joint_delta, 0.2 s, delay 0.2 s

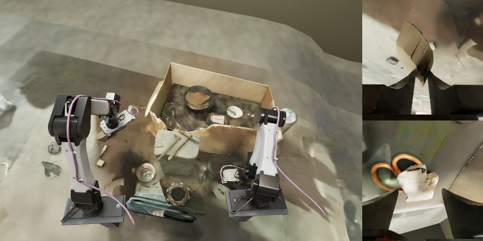R joints -15 166 24 68 -5 -107, 187 -379 14, 29 2 -96, 95 5 29, 86. L joints -6 119 65 -27 -10 49, 360 331 211, 17 15 -97, -78 -58 -23, 24. Camera -197 -6 1133, 56 -3 -83, -5 -100 0

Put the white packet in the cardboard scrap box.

R511546556495500501458 L406457676299591565476
